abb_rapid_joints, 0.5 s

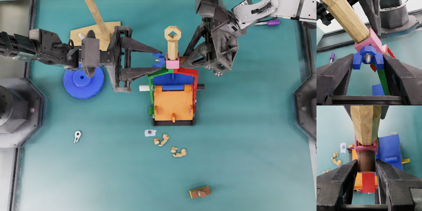R joints -24 -4 30 51 39 -48, 88 -47 196, -21 72 -67, 94 -4 -33, 20. L joints 24 9 53 31 -64 1, 90 25 190, -4 -100 0, -97 4 -25, 31. Camera -156 -7 792, 22 4 -97, 0 -100 -5
T_ROB_R: MoveAbsJ [-24.4,-4.1,29.7,50.6,39.0,-48.2], vmax, fine, tool0;
T_ROB_R: g_MoveTo 19.6;
T_ROB_L: MoveAbsJ [23.7,9.2,52.7,30.9,-63.9,1.1], vmax, fine, tool0;
T_ROB_L: g_MoveTo 31.0;

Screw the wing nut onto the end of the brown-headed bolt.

T_ROB_R: MoveAbsJ [-24.4,-4.2,29.8,50.3,39.2,-48.0], vmax, fine, tool0;
T_ROB_R: g_MoveTo 0.0;
T_ROB_L: MoveAbsJ [23.5,9.4,52.7,30.2,-63.8,57.8], vmax, fine, tool0;
T_ROB_L: g_MoveTo 0.0;
